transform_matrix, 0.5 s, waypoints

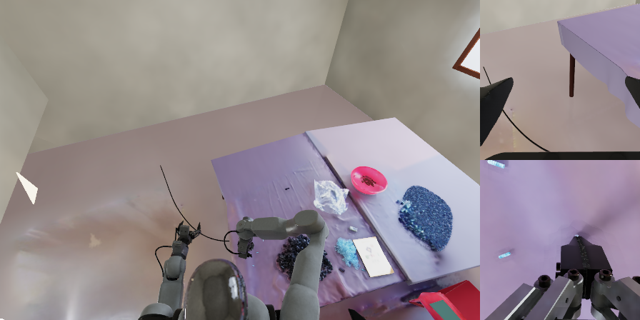R 415 -81 10, 0 0 -100, 29 96 0, 2. L 539 230 172, 95 -11 -29, -12 -99 -2, 98. Camera -84 -57 1348, 68 0 -73, -3 -100 -2
right matrix: -0.958 0.288 -0.001 0.415 0.288 0.958 0.002 -0.081 0.002 0.002 -1.000 0.010; gripper: 0.002
left matrix: 0.282 -0.120 0.952 0.539 -0.049 -0.993 -0.111 0.230 0.958 -0.015 -0.286 0.172; gripper: 0.098

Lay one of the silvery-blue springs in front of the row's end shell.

right matrix: -0.958 0.288 -0.001 0.415 0.288 0.958 0.002 -0.083 0.002 0.002 -1.000 0.024; gripper: 0.000
